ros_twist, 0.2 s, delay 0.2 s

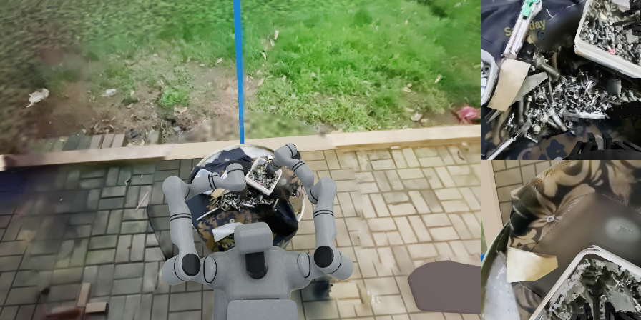R 519 -106 50, 27 16 -95, -96 6 -26, 21. L 340 29 129, 18 -8 -98, -21 -98 4, 14. Camera -166 46 1204, 56 -1 -83, -4 -100 -2

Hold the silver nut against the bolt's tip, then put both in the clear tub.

right_twist: {linear: {x: -0.016, y: -0.044, z: 0.134}, angular: {x: 0.03, y: 0.02, z: 0.03}}
right_gripper: {position: 0.021}
left_twist: {linear: {x: 0.088, y: -0.062, z: -0.019}, angular: {x: -0.07, y: -0.24, z: -0.39}}
left_gripper: {position: 0.000}
